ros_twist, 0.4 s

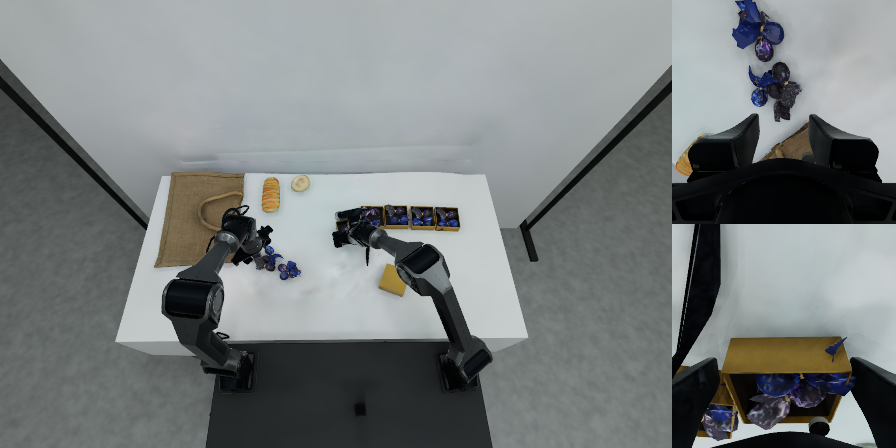R 442 -30 30, 40 9 -91, -21 98 0, 96. L 327 273 157, 14 3 -99, -74 67 -8, 47. Camera -116 29 1141, 48 0 -88, 0 -100 0

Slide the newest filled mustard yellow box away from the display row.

right_twist: {linear: {x: 0.001, y: 0.000, z: 0.000}, angular: {x: 0.02, y: -0.01, z: 0.00}}
right_gripper: {position: 0.083}
left_twist: {linear: {x: 0.000, y: 0.000, z: 0.000}, angular: {x: 0.00, y: 0.00, z: 0.00}}
left_gripper: {position: 0.048}
